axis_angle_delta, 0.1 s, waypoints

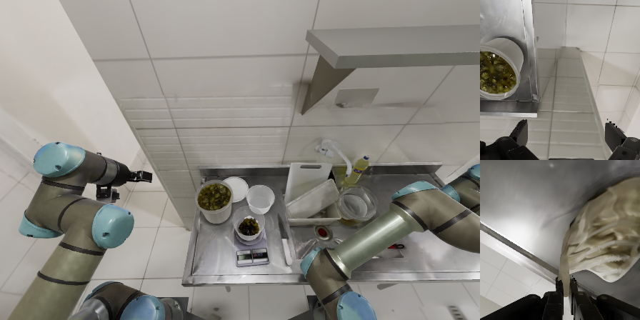R 487 -1145 98, 15 -50 -85, 83 53 -16, 9. L 378 396 437, 50 1 -87, -2 100 0, 88. Camera -45 7 966, 70 1 -72, -1 -100 -3

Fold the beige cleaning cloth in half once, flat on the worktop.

right position: 0.0 0.0 0.2; rotation: -0.25 -0.58 -0.77 0.3; gripper: 0.0
